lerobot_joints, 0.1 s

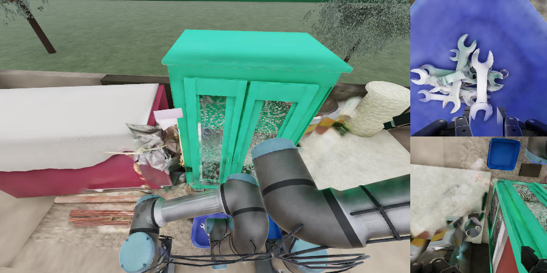R joints 1 -115 75 -52 -61 -89, 267 -529 996, 49 -1 -87, -1 100 -2, 88. L joints 3 -22 125 -178 -91 -219, 146 -23 87, -4 25 -97, -74 -66 -14, 40. Camera -83 63 1327, 68 0 -73, 0 -100 0
{"right_j1.pos": 0.6, "right_j2.pos": -114.8, "right_j3.pos": 75.4, "right_j4.pos": -51.7, "right_j5.pos": -60.8, "right_j6.pos": -89.4, "right_grip.pos": 100, "left_j1.pos": 3.4, "left_j2.pos": -22.2, "left_j3.pos": 125.1, "left_j4.pos": -178.4, "left_j5.pos": -91.4, "left_j6.pos": -219.3, "left_grip.pos": 45}

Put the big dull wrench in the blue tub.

{"right_j1.pos": 0.6, "right_j2.pos": -114.8, "right_j3.pos": 75.4, "right_j4.pos": -51.7, "right_j5.pos": -60.8, "right_j6.pos": -89.4, "right_grip.pos": 100, "left_j1.pos": 4.2, "left_j2.pos": -17.7, "left_j3.pos": 119.0, "left_j4.pos": -172.3, "left_j5.pos": -91.6, "left_j6.pos": -219.4, "left_grip.pos": 45}
